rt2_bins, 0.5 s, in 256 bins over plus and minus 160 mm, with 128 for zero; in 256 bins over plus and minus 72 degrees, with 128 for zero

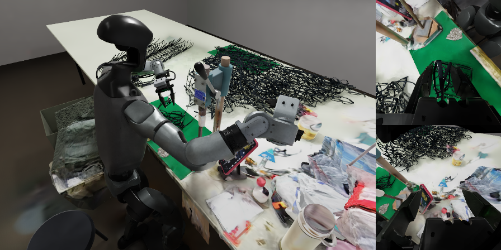R 307 -341 256, 67 42 -61, 48 -87 -7, 82. L 212 103 132, -12 -65 -75, -84 47 -27, 33. Camera -157 -570 665, 43 62 -65, 82 -57 0

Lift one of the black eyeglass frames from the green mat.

0 128 128 128 128 128 128 0 128 128 128 128 128 128 255
